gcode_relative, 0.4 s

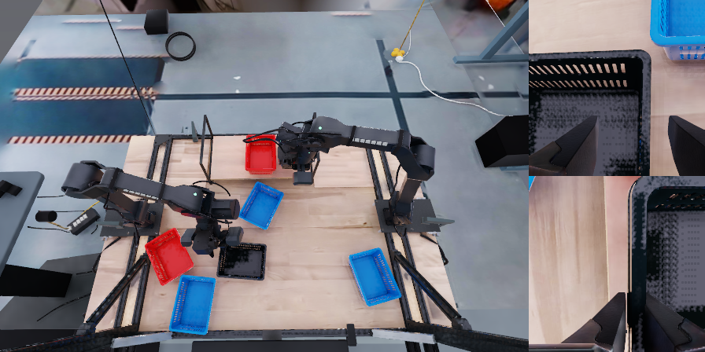R 158 -98 159, 18 14 -97, 98 -1 18, 6. L -135 167 107, -60 -14 -78, 3 98 -20, 34. Camera -258 14 916, 44 0 -90, -1 -100 -1

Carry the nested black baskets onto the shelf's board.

T1 G91 G1 X4.8 Y-0.8 Z-7.0 A-0.1 B-0.1 C-0.4 S0.0
T2 G91 G1 X-4.4 Y1.9 Z-1.7 A-0.4 B-0.4 C-1.3 S33.9
